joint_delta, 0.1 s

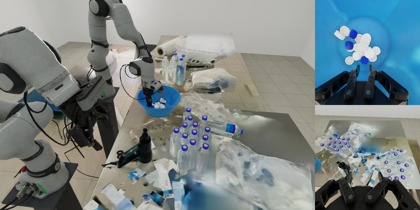R joints -6 -63 -6 -159 -1 124 -10, 349 -449 397, 48 -1 -87, -1 -100 1, 90. L joints 3 8 -26 -154 9 159 -49, 372 211 32, -1 0 -100, 30 -95 0, 37. Camera 552 -826 816, -9 80 -59, 99 11 0

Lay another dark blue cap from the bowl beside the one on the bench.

L497501507501508503494501
